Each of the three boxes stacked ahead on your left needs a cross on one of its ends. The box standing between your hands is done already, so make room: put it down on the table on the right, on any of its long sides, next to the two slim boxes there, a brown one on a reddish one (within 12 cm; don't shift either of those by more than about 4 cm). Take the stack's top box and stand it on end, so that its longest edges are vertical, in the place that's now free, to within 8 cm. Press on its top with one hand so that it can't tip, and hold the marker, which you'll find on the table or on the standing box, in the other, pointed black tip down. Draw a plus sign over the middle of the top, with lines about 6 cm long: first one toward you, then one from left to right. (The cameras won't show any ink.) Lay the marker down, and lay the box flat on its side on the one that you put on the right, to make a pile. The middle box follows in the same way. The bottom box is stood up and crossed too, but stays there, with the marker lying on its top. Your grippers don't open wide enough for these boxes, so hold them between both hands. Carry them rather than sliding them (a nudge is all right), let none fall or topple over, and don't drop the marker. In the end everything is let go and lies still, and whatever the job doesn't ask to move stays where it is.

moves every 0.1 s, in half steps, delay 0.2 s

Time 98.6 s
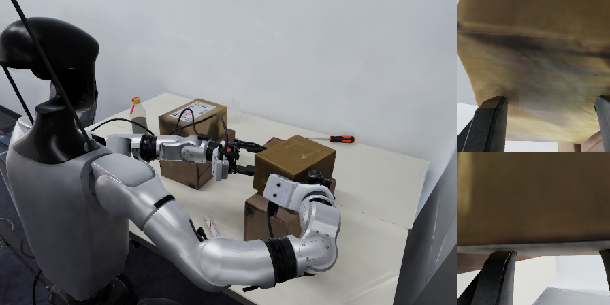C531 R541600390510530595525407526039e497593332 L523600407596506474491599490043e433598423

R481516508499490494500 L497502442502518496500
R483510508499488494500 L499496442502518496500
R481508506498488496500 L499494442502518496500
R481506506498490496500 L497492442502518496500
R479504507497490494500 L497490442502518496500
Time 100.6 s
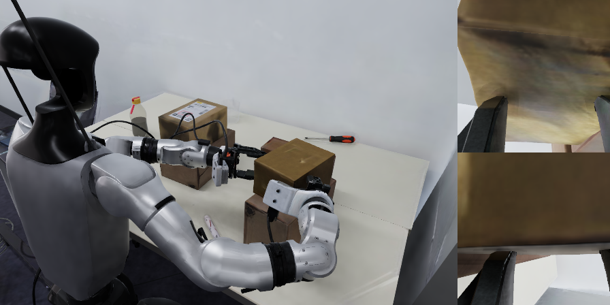C531 R541602390511529595525407526040e497594333 L523602407596505474492599490043e433599422

R505502493496504500500 L492496503502500502500
R509502491496504500500 L495496507
R515502486496504500500 L493496511
R518502484 L489494511
R518504478 L483492512
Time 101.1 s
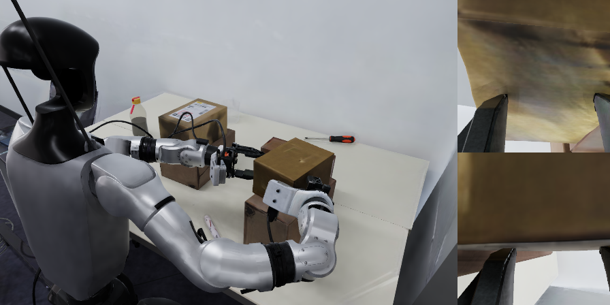C531 R542602389512529595525407525040e498593334 L522602408596507473491599491043e431599424

R519506476 L481490508
R504498463496500498513 L469486514498502498511
R489492453496500496513 L460482519494500501511
R470480449497496492508 L449478528490498501506
R467458460505494487500 L443472533488498501500
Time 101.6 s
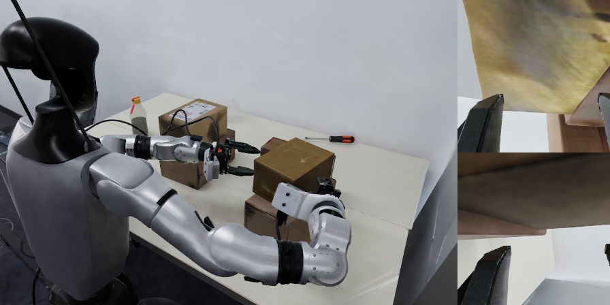C531 R544602383512531594526407527051e500590335 L516603415596508475489599490053e425601427

R463454460507494487500 L438470535490500501500
R475462477507496491500 L460474519494502499500
R472466487507494493500 L460476517494500499500
R467472490507494493500 L450478522492498501500
R458476485505492493500e470506469 L434476538492496503500
